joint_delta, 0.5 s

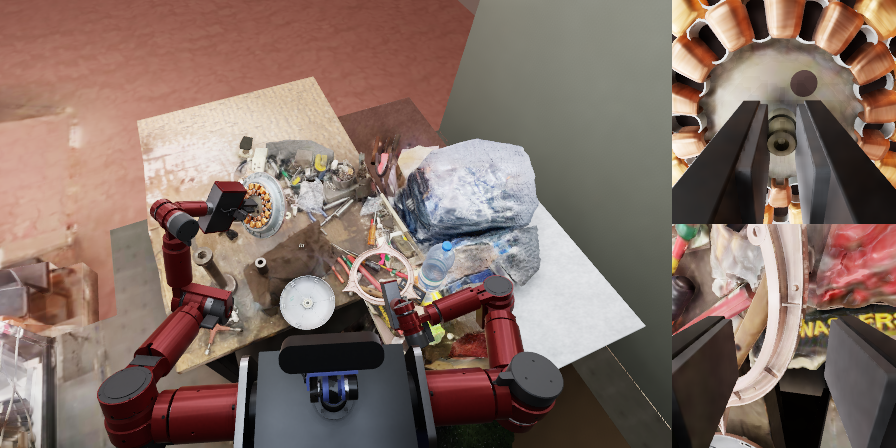R joints 162 -76 -12 118 45 -91 8, 344 -207 100, 39 -1 -92, -91 -17 -39, 38. L joints -144 -101 102 -98 -30 106 104, 562 221 406, 47 -60 -65, -39 51 -76, 11. Camera -87 0 1315, 53 -3 -85, -6 -100 0

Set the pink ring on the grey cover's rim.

R497484363446396559627499 L500500500500500500500489
